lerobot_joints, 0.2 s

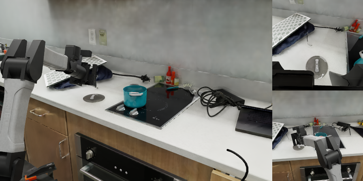R joints 43 120 95 -3 6 2, 446 391 88, 71 53 -46, 60 -80 1, 74. Camera -28 -617 469, 57 74 -35, 80 -61 0
{"j1.pos": 42.7, "j2.pos": 119.7, "j3.pos": 94.8, "j4.pos": -2.8, "j5.pos": 5.5, "j6.pos": 2.4, "grip.pos": 100}

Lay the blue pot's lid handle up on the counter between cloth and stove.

{"done": true}
